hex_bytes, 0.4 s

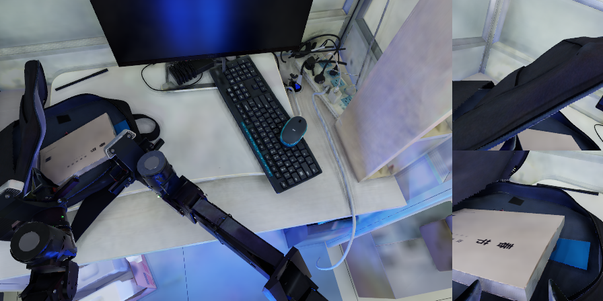R -261 659 315, -77 26 59, 61 1 79, 49. L -387 565 219, -51 3 86, 78 -39 48, 0. Camera 807, 1 90 44, 100 -1 0

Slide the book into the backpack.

80A80C7BB81F77D7F06DD800800800800800800FFF
